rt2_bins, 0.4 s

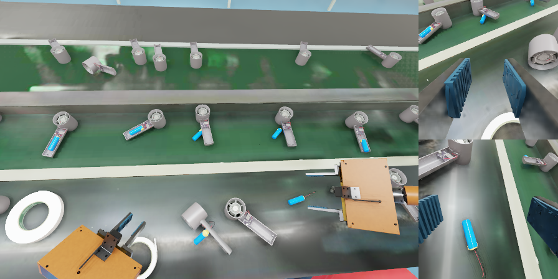R 410 -199 110, 25 73 -64, 96 -10 26, 77. L 352 272 98, 74 -43 -52, -53 -85 -5, 31. Camera 289 122 621, 49 -8 -87, -5 -100 6

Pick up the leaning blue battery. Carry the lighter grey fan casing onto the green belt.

0 135 169 130 117 145 212 31 96 90 121 133 145 81 167
